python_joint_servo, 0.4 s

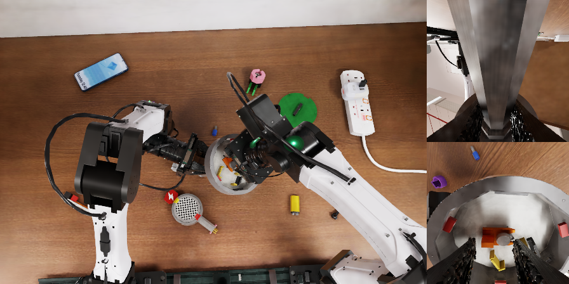R joints 34 85 73 -56 -14 86, 260 -23 186, 17 42 -89, -72 -56 -40, 39. L joints -14 130 79 -79 77 -49, 270 14 104, -37 -91 -16, 92 -38 0, 30. Camera 33 24 906, 35 0 -94, -4 -100 -1
right.servo_j([0.595, 1.479, 1.268, -0.971, -0.248, 1.505])
right.gripper.move(0.039)
left.servo_j([-0.250, 2.273, 1.380, -1.374, 1.352, -0.859])
left.gripper.move(0.030)

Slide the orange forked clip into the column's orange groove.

right.servo_j([0.564, 1.436, 1.336, -1.091, -0.263, 1.470])
right.gripper.move(0.038)
left.servo_j([-0.243, 2.273, 1.380, -1.373, 1.352, -0.862])
left.gripper.move(0.016)
